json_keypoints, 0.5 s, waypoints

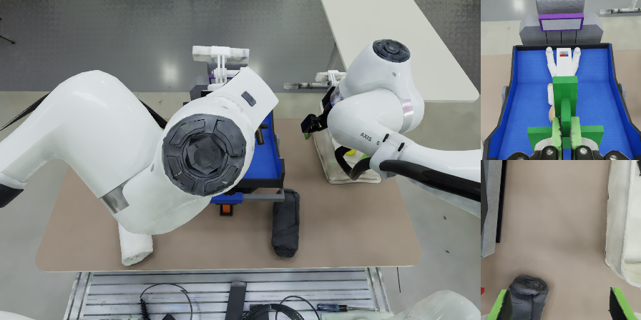R 514 -259 249, 21 9 -97, 14 -99 -6, 86. L 385 15 472, 75 -2 -67, -3 -100 0, 9. Camera 0 2 897, 55 -3 -83, -2 -100 3
{"right": {"points": [488.5, -270.2, 365.9, 507.0, -207.2, 252.4, 521.6, -311.6, 246.0]}, "left": {"points": [295.9, 17.7, 552.3, 384.9, 0.5, 472.4, 385.7, 29.5, 472.2]}}

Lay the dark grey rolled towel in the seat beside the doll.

{"right": {"points": [408.6, -304.9, 292.7, 420.7, -224.1, 190.2, 424.6, -326.6, 164.4]}, "left": {"points": [421.8, 16.4, 524.0, 501.5, 4.7, 434.5, 502.0, 24.8, 434.5]}}
